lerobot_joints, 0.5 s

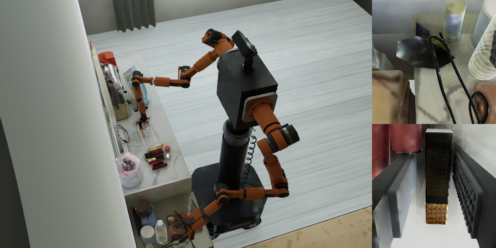R joints 127 -72 -82 -58 8 101 -22, 455 -478 17, -5 0 -100, 11 -99 0, 26. L joints -67 -89 105 -116 20 48 -19, 464 401 63, 73 3 -68, 1 -100 -3, 72. Torso joints 52. Base. Camera 650 1168 1839, -19 -63 -76, -96 29 0
{"right_j1.pos": 127.1, "right_j2.pos": -72.3, "right_j3.pos": -82.3, "right_j4.pos": -58.3, "right_j5.pos": 8.3, "right_j6.pos": 100.8, "right_j7.pos": -22.4, "right_grip.pos": 36, "left_j1.pos": -66.7, "left_j2.pos": -89.0, "left_j3.pos": 104.5, "left_j4.pos": -115.8, "left_j5.pos": 20.4, "left_j6.pos": 48.3, "left_j7.pos": -19.0, "left_grip.pos": 99, "t1.pos": 52.4, "forward.pos": 0.0, "left.pos": 0.0, "turn_left.pos": 0.0}

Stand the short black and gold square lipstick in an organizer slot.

{"right_j1.pos": 130.8, "right_j2.pos": -72.9, "right_j3.pos": -83.0, "right_j4.pos": -53.1, "right_j5.pos": 7.3, "right_j6.pos": 98.8, "right_j7.pos": -22.5, "right_grip.pos": 39, "left_j1.pos": -66.7, "left_j2.pos": -89.0, "left_j3.pos": 104.5, "left_j4.pos": -115.8, "left_j5.pos": 20.4, "left_j6.pos": 48.3, "left_j7.pos": -19.0, "left_grip.pos": 99, "t1.pos": 52.4, "forward.pos": 0.0, "left.pos": 0.0, "turn_left.pos": 0.0}
